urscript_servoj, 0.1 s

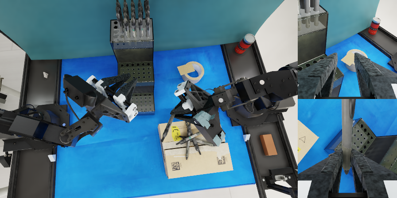R joints 12 -20 20 -10 46 -32, -56 -72 289, -5 69 -72, 67 55 49, 8. L joints -21 -11 22 84 65 -108, 38 48 370, 70 -70 -17, -67 -72 18, 20. Camera -146 18 779, 29 -3 -96, -11 -99 0
servoj([0.2172, -0.3500, 0.3518, -0.1795, 0.7962, -0.5656]) # right
rq_move(218) # right
servoj([-0.3710, -0.1952, 0.3795, 1.4732, 1.1319, -1.8838]) # left
rq_move(163) # left

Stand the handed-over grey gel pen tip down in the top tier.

servoj([0.1823, -0.3697, 0.3204, -0.1678, 0.7490, -0.4163]) # right
rq_move(255) # right
servoj([-0.4192, -0.1761, 0.3593, 1.5208, 1.1749, -1.9441]) # left
rq_move(138) # left
